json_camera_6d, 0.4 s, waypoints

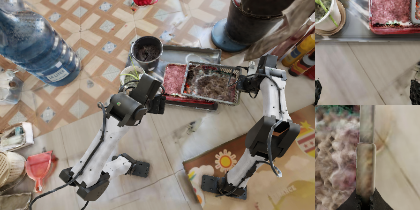R 414 -91 843, -6 3 100, 96 29 5, 6. L -31 -16 674, 16 -12 98, 98 15 -14, 92. Camera 891, -9 -34 -94
{"right": {"position": [0.414, -0.091, 0.843], "rotation": [0.286, -0.957, 0.050, 0.957, 0.288, 0.047], "gripper": 0.006}, "left": {"position": [-0.031, -0.016, 0.674], "rotation": [0.134, -0.981, -0.143, 0.978, 0.153, -0.138], "gripper": 0.092}}

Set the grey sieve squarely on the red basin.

{"right": {"position": [0.356, -0.118, 0.833], "rotation": [0.216, -0.976, 0.000, 0.973, 0.216, 0.085], "gripper": 0.000}, "left": {"position": [-0.031, -0.016, 0.674], "rotation": [0.134, -0.981, -0.144, 0.978, 0.153, -0.138], "gripper": 0.090}}
